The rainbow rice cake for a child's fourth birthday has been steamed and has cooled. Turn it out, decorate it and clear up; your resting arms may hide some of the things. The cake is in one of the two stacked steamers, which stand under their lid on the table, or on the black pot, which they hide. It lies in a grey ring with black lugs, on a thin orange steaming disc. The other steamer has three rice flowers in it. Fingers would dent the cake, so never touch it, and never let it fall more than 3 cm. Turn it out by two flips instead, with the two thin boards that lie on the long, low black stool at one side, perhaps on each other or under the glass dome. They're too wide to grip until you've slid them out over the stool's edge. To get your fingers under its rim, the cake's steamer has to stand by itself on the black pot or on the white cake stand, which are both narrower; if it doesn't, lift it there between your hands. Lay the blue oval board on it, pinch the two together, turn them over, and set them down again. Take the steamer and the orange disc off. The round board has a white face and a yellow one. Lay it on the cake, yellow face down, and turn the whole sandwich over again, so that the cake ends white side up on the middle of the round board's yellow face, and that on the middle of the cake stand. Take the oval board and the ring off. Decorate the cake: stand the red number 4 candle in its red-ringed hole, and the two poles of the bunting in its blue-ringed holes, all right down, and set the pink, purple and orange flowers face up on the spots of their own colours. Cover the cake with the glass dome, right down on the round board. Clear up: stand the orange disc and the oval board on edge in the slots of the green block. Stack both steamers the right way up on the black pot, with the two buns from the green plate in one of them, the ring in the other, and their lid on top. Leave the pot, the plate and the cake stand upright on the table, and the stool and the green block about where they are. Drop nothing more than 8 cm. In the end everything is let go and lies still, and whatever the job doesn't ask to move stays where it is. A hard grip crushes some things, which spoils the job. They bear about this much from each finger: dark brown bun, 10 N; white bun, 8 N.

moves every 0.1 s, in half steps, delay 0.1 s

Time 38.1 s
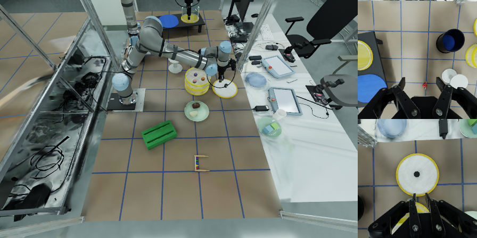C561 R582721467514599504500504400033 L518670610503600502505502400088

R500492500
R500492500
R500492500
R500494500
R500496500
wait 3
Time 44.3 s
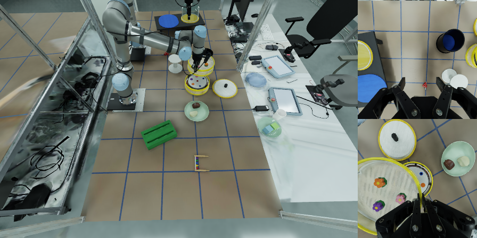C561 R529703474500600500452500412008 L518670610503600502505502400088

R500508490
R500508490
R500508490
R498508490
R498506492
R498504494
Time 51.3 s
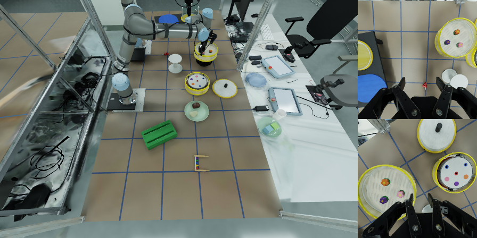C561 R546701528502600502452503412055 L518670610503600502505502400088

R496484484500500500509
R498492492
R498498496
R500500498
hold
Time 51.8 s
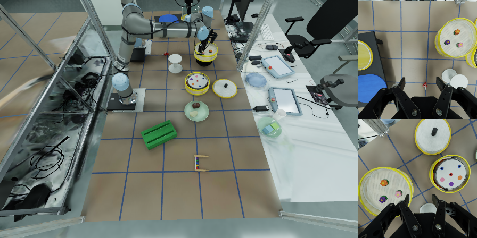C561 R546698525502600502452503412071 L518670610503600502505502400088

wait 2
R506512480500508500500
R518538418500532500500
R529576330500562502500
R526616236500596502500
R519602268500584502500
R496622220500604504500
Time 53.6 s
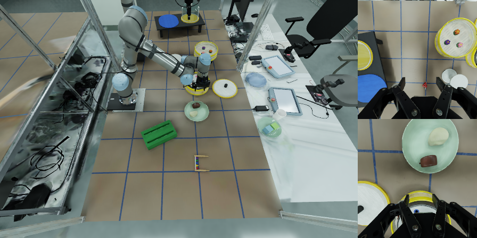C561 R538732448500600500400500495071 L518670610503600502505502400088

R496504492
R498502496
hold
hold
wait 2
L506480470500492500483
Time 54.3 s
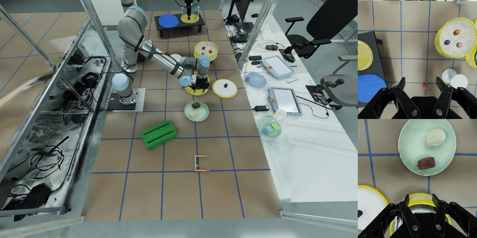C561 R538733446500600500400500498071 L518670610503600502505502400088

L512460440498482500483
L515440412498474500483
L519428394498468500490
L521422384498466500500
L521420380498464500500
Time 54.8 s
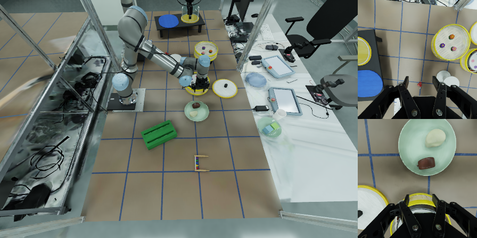C561 R538733446500600500400500498071 L520664602502600502514501401071

L521418378498462500500
L521418378498462500500
L515438406498470500500
L510458436500480500500
L506476462500490500500
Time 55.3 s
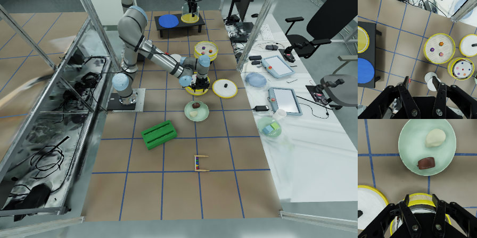C561 R538733446500600500400500498071 L523653584502600501532500405071

L502488480
L502494490
L500498496
hold
hold
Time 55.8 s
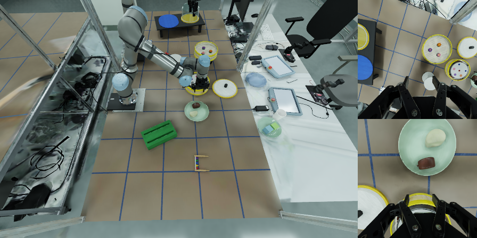C561 R538733446500600500400500498071 L523650581502600501535500406071

L502502496500498500500
L508510490500494500500
L516520480500488500500
L526536468500480500500
L534550454498474500500
L542566440498466500500
L548582426498460500500
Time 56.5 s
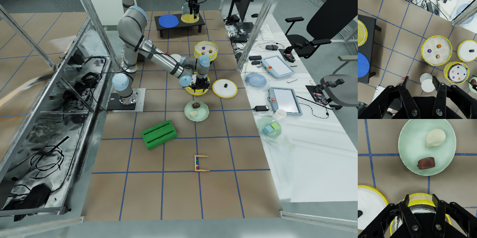C561 R538733446500600500400500498071 L526654578502600501542500409071

L551598412498452500500
L553610398498446502500
L551622388498442502500
L549634378498438502500
L545642370498436500500
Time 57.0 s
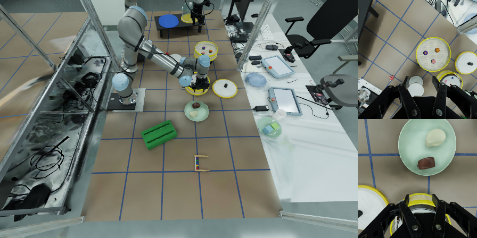C561 R538733446500600500400500498071 L534669564501600501564500423071

L537650364498434500500
L529656360498432500500
L521658358498432502500
L511660358500432502500
L503658362500434502500
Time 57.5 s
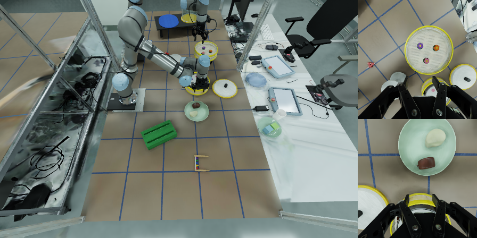C561 R538733446500600500400500498071 L540691544501600500586499449071

L495656366500436502500
L489648374500438500500
L485640384500444500500
L481630394500448500500
L479616408500454502500
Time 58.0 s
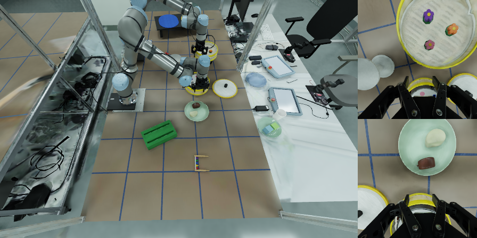C561 R538733446500600500400500498071 L539713525501600500598500480071

L480600422500462502500
L480580438500470502500
L486558454500478500500
L490536470498486500500
L494522482500492500500
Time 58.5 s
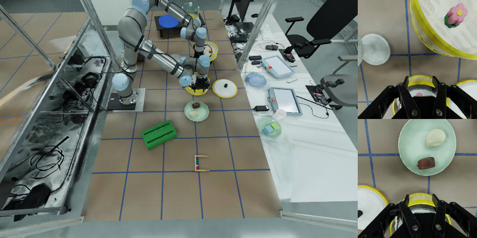C561 R538733446500600500400500498071 L537727514500600500600500499071

L496514492
L496508496
L498506498
hold
hold
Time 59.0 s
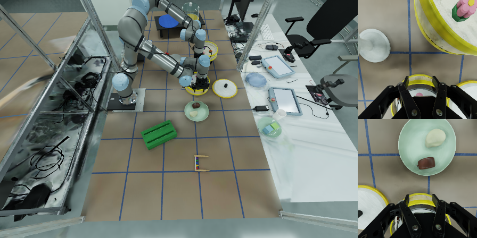C561 R538733446500600500400500498071 L536729512500600500600500502071

R500512504 L498514496
R500522508 L498522494
R498532510 L498530492
R496538512 L498536492
R496538512 L498536492
R496536512 L500534492
R496534510 L500532492
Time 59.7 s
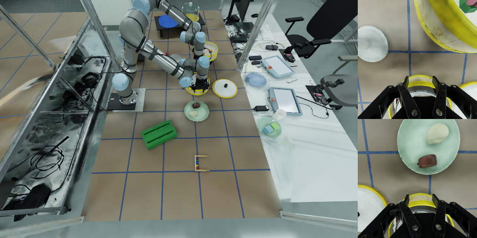C561 R538736447500600500400500498071 L536733511500600500600500502071

R496532510 L500528494
R496528508 L498524494
R496522508 L498522494
R496516506 L498520494
R496510506 L498520494
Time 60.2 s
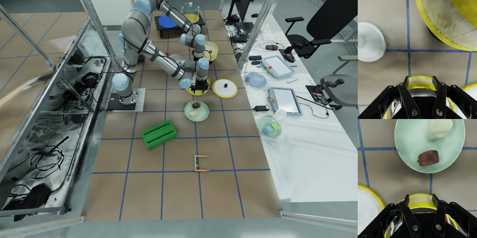C561 R538740449500600500400500498071 L536737510500600500600500502071

R496508506 L498518494
R498506506 L498518494
R498506506 L498516494
R498506506 L500514494
R498504504 L500514496
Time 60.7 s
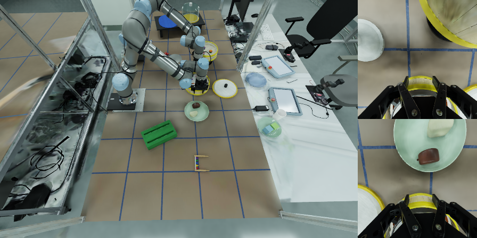C561 R537741449500600500400500498071 L536739509500600500600500502071

R498504504 L500512496
R498504504 L500510496
R498504504 L500508496
R498504504 L500508496
R498504504 L500506496
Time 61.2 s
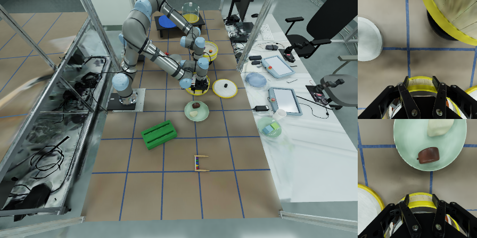C561 R537741450500600500400500498071 L536741509500600500600500502071

R498504502 L500506494
L500504492
L500502492
L502502492
L502502490
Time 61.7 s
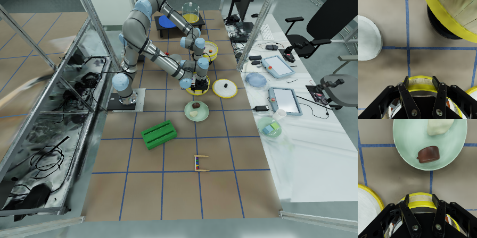C561 R537742451500600500400500498071 L536742508500600501600500502071

L500502490
L500500490
L500500490
L500500492
L500500492
L500500492
L500498492
L500498492
L500498492
L498498492
L498500492
R498494502 L498492492
R498488502 L500488492
R496474506 L496472496
R492460508 L494458500
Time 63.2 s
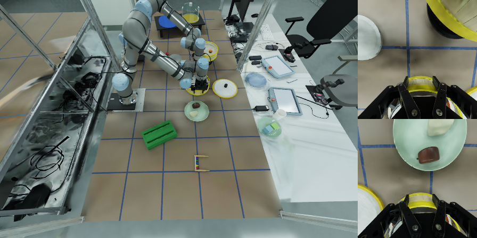C561 R537742450500600500400500498072 L536742508499600501600501502072

R488450518 L488448508
R484444526 L482444516
R478444532 L476446522
R474446538 L474448528
R470448538 L472448530
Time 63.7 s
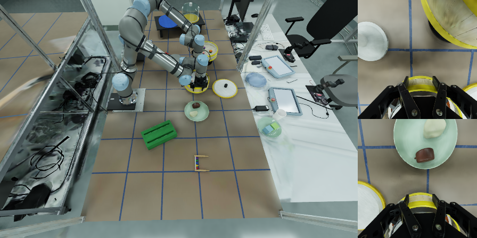C561 R535735452500600500400500498072 L534736510499600501600501502071

R470448540 L470448530
R468448540 L470448530
R468448540 L470448530
R468448540 L468448532
R468448542 L468448532
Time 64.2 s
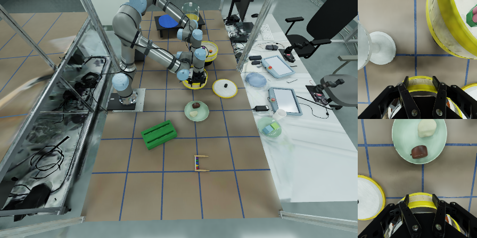C561 R531728457500600500400500498072 L529729515499600501600501502071

R468448542 L468448532
R468448542 L470448532
R468448542 L470448532
R468448542 L470448530
R468448540 L470450530
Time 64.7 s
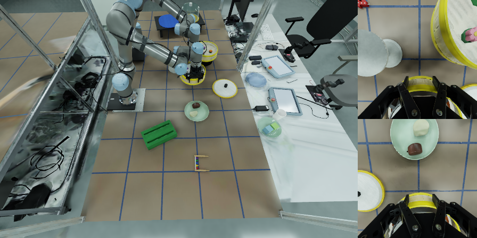C561 R526721463500600500400500498072 L525722521499600501600501502071

R468448540 L468450530
R468448542 L468450530
R468448542 L468450532
R468448542 L468450532
R470448542 L470448532
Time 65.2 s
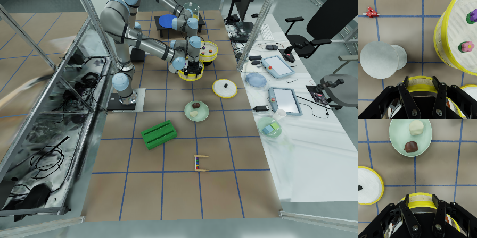C561 R521715468499600500400499498072 L520715526499600501600501502071

R478458532 L478460522
R486468524 L484472514
R492478516 L492482506
R496486510 L496488500
R498490508 L498492498
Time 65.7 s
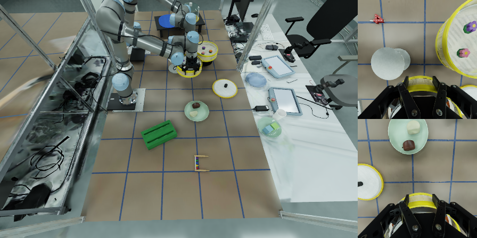C561 R518710472499600500400499498072 L517710530499600501600501502071

R500492506 L498494496
R500492506 L500496496
R500492506 L500496496
R492492514 L492496504
R484492524 L484496514
R478492532 L478496522
R472494538 L472496528
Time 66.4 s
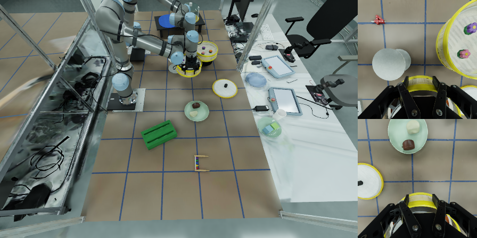C561 R517709473499600500400499498071 L516709531499600501600501502071

R470494540 L470496530
R468494540 L470496532
R468494540 L470496532
R468494542 L468496532
R468494542 L468496532
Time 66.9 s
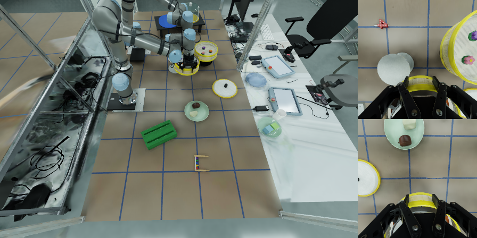C561 R513709478499600500400499498071 L511709536499600501600501502071

R468494542 L468496534
R468494542 L468496534
R468494542 L468496534
R468494542 L468496532
R468494542 L470496532
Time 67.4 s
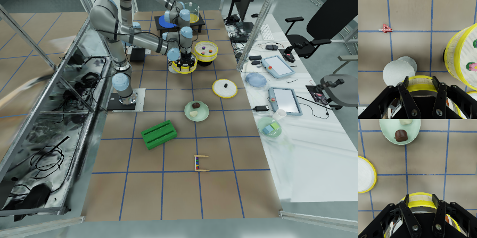C561 R508709484499600500400499498071 L507709542499600501600501502071

R468494542 L470496532
R468494542 L470496532
R468494542 L468496532
R468494542 L468496532
R468494542 L468496532
